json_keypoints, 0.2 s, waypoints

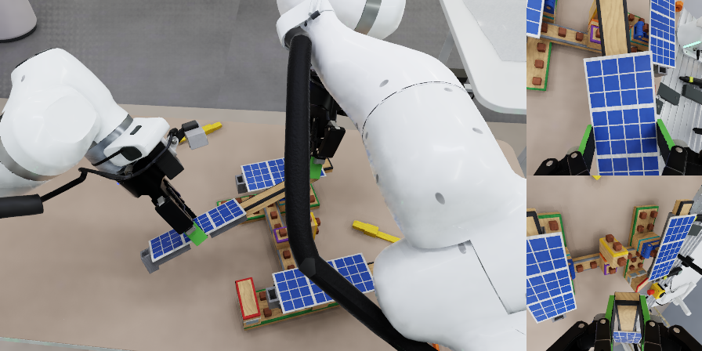R 477 -74 192, -61 12 -79, -75 -40 52, 31. L 353 116 159, -22 -56 -80, -76 -41 50, 72. Camera 7 -29 738, 63 5 -77, 8 -100 0
{"right": {"points": [549.7, -88.3, 286.4, 496.3, -63.4, 178.8, 457.7, -84.0, 205.3]}, "left": {"points": [379.8, 183.5, 254.8, 317.8, 97.4, 182.3, 387.9, 134.6, 136.2]}}

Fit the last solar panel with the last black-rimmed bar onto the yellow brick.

{"right": {"points": [533.7, -65.3, 282.4, 468.7, -46.2, 182.9, 453.6, -54.2, 193.3]}, "left": {"points": [379.9, 183.6, 254.7, 333.0, 105.4, 172.5, 372.9, 126.6, 146.1]}}
